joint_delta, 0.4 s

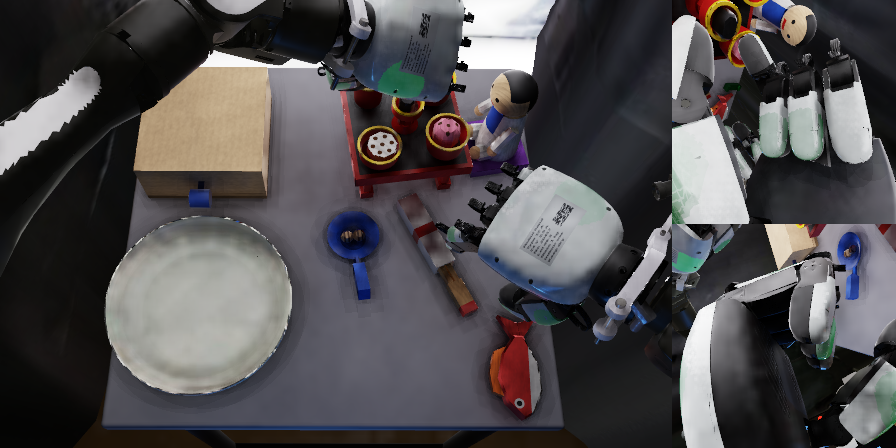R joints -50 -36 43 -15 46 -66, 370 -145 119, -20 57 -80, -62 -70 -34, 50, tips 36 107 75, 38 32 83, 11 74 12, 24 73 -4, 37 72 -19. L joints 1 -98 106 125 -52 -10, 556 -53 161, -8 -1 -100, -1 -100 1, 26, tips 50 -100 60, 49 -49 63, 29 -76 1, 46 -71 -7, 57 -73 -27. Camera 149 0 702, 41 0 -91, 0 -100 0

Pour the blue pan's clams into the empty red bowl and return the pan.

R544464514428459479491t500498500i500502500m500500500 L507576475476462540506t500500500i500500500
